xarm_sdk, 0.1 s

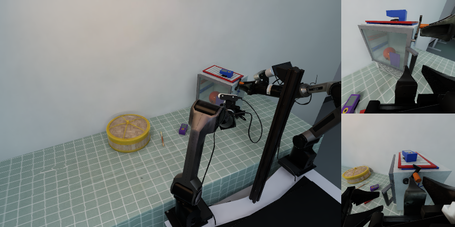R 357 -233 255, 92 34 -19, 34 -94 0, 29. L 314 -127 185, 70 -66 -26, -69 -73 0, 41. Camera -441 580 841, 73 -37 -58, -45 -89 0
right.set_servo_cartesian([357.2, -232.9, 255.1, -179.0, -79.2, 19.2])
right.set_gripper_position(250)
left.set_servo_cartesian([313.6, -126.8, 184.5, 179.4, -74.7, -42.6])
left.set_gripper_position(351)

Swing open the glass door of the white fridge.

right.set_servo_cartesian([321.9, -245.0, 262.7, -180.5, -79.3, 20.9])
right.set_gripper_position(257)
left.set_servo_cartesian([327.3, -140.5, 179.2, 179.8, -75.1, -42.7])
left.set_gripper_position(343)
